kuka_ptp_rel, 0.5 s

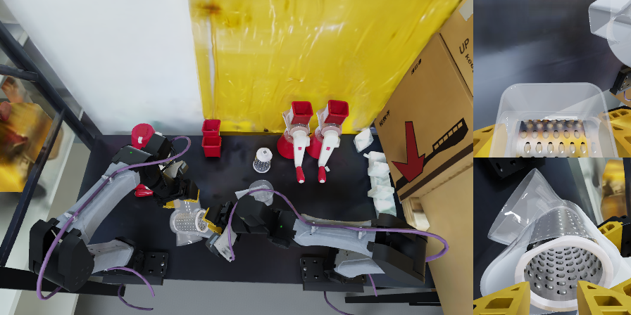R joints 71 79 38 12 -11 -76, 104 77 160, 10 87 -48, 40 41 82, 28. L joints -21 74 57 -69 34 -24, 165 149 160, -15 -53 -83, 9 -85 52, 59. Camera -104 3 969, 46 0 -89, 3 -100 2

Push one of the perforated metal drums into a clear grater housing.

R: PTP_REL {A1 -1.61, A2 1.48, A3 4.15, A4 -1.43, A5 -0.55, A6 -0.88}
R: GRIP(27.5)
L: PTP_REL {A1 -0.42, A2 -0.17, A3 -0.58, A4 0.34, A5 -3.46, A6 -0.05}
L: GRIP(19.8)
